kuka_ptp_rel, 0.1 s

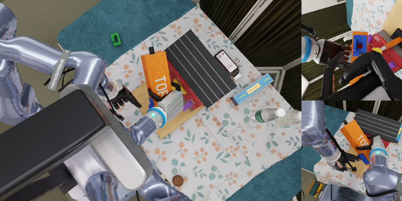R joints 115 -54 25 -117 68 67 -10, 383 35 317, 18 90 -40, 92 -30 -27, 76, tips -36 49 130, -36 141 138, -33 84 80, -50 84 71, -68 90 65. L joints -117 -32 -14 -105 36 -65 -150, 280 33 328, 64 -67 -37, 0 48 -88, 33, tips 47 64 129, 50 119 136, 39 83 80, 54 85 69, 70 91 59. Camera 247 -77 1108, 10 12 -99, 78 -62 0

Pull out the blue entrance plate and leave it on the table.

R: PTP_REL {A1 1.30, A2 -0.17, A3 0.21, A4 1.17, A5 2.17, A6 1.15, A7 -1.27}
R: GRIP(30.0)
L: PTP_REL {A1 -1.49, A2 -0.98, A3 0.04, A4 1.10, A5 -0.31, A6 -1.63, A7 -1.66}
L: GRIP(29.8)
